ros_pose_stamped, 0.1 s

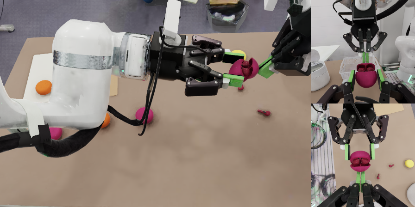R 398 -125 269, 6 51 -86, 99 -10 0, 4. L 403 -77 263, -10 -99 -9, -99 10 1, 49. Camera -12 18 694, 61 10 -78, 7 -99 -8
right_pose: {position: {x: 0.3984, y: -0.1250, z: 0.2692}, orientation: {x: -0.715, y: -0.647, z: -0.198, w: 0.176}}
right_gripper: {position: 0.0043}
left_pose: {position: {x: 0.4030, y: -0.0770, z: 0.2632}, orientation: {x: 0.497, y: -0.547, z: 0.449, w: 0.501}}
left_gripper: {position: 0.0493}

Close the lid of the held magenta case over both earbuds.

right_pose: {position: {x: 0.3982, y: -0.1207, z: 0.2779}, orientation: {x: -0.716, y: -0.646, z: -0.194, w: 0.179}}
right_gripper: {position: 0.0037}
left_pose: {position: {x: 0.4028, y: -0.0772, z: 0.2632}, orientation: {x: 0.497, y: -0.547, z: 0.449, w: 0.502}}
left_gripper: {position: 0.0090}
